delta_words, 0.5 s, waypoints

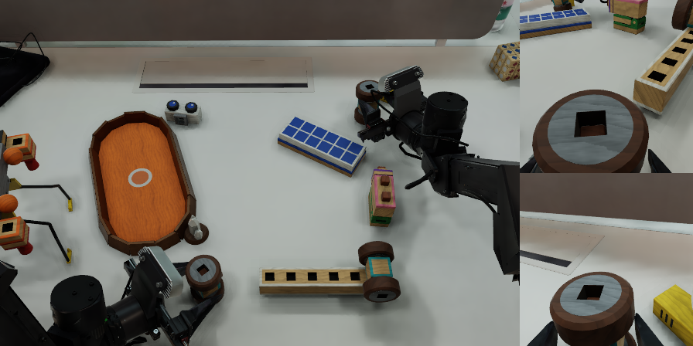R 211 636 665, -42 21 88, 90 -2 44, 50. L -98 658 299, 78 25 58, 59 0 -80, 64. Camera 698, -1 79 61, 100 2 0

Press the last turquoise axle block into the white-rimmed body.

R left 1 down 21 tipnear 3 cw 1 close 32 L right 2 up 1 away 2 tipaway 0 close 46
